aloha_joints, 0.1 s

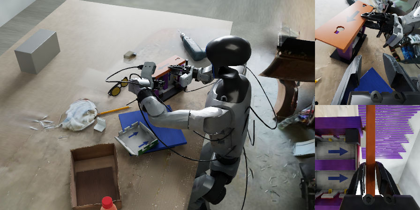R joints -9 -91 50 -33 0 28 -48, 302 -246 159, 100 9 -2, 2 -2 100, 16. L joints -89 26 -62 31 -61 37 -60, 299 -107 176, -22 -85 -48, -96 11 26, 36. Camera -112 938 1047, 28 -70 -66, -93 -38 0
[-1.552, 0.458, -1.085, 0.543, -1.059, 0.640, -1.040, 0.44, -0.161, -1.595, 0.867, -0.581, 0.004, 0.494, -0.845, 0.19]

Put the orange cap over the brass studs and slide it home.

[-1.558, 0.457, -1.081, 0.546, -1.062, 0.641, -1.041, 0.44, -0.166, -1.587, 0.859, -0.564, 0.004, 0.503, -0.855, 0.00]
